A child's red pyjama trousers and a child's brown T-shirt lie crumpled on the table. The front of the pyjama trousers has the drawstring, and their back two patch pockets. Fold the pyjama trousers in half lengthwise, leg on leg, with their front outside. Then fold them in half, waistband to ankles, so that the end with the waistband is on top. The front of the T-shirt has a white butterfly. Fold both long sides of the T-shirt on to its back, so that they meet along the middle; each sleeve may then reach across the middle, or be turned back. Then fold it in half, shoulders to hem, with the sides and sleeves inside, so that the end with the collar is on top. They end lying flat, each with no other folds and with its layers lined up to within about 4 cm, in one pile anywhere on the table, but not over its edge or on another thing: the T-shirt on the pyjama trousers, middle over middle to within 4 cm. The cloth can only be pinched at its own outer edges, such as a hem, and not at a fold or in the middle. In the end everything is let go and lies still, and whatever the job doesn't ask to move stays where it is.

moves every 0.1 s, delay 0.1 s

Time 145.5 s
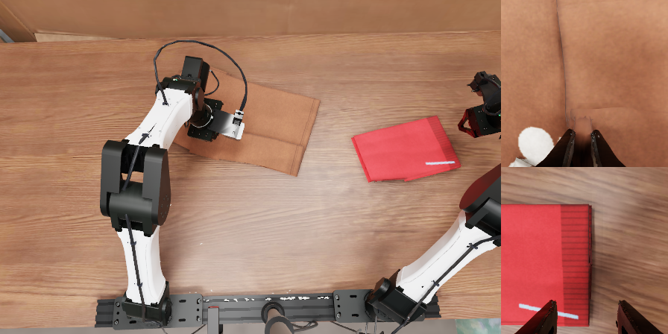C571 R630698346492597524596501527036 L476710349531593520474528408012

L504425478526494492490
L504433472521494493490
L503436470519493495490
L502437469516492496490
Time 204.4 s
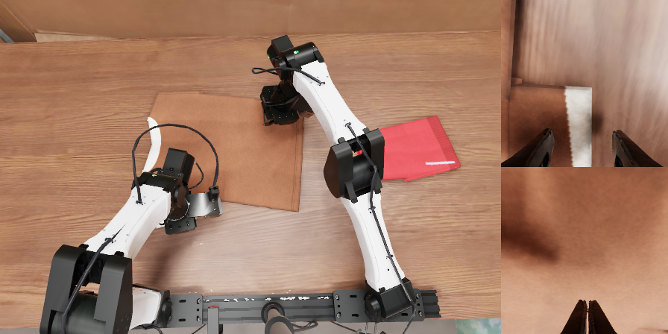C571 R508714353468594487531498405000 L456721293500600499522499403040

R499537489492500497500 L501507498
R500535488492500496500 L501506498
R499531489493500497500 L501504498500500501460
R499531489493500497500 L501503498500499501460
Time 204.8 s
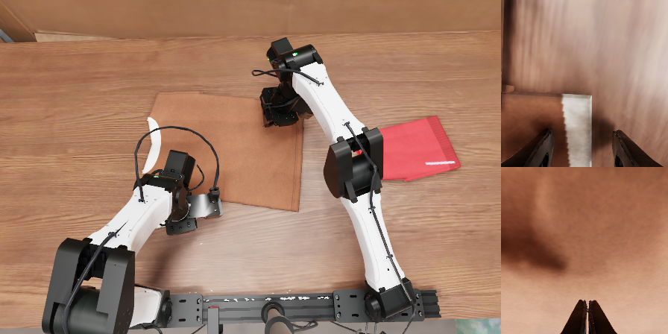C571 R507716353468594487531497405000 L456723294500600501522501403016

R499530489492500497500 L501503493497499500485
R499527490493500497500 L500503496499499500489
R499524492494500497500 L500503496499499500489
R500512496497500499500 L500503496498499500489
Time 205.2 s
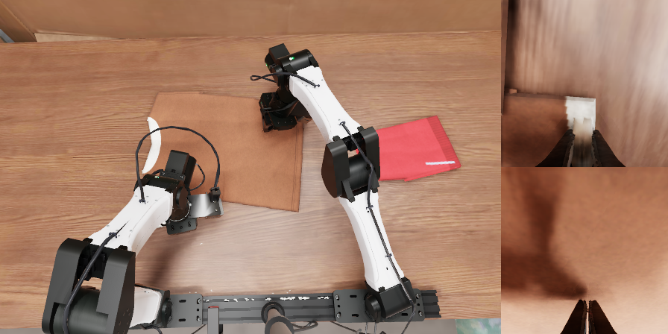C571 R507722352469594482531492405000 L456723293500600501522501402012

R500506498 L500503495
R500506498 L499503496
R501506497 L499503496
R501505497 L500503496
R501505498 L500503496
R501505497 L500503496
R501505498 L499503496
R501505497 L500503496
R501505497 L500492498498502501490
R501505497 L500481501498504501490
R501505497 L501463510499508500490
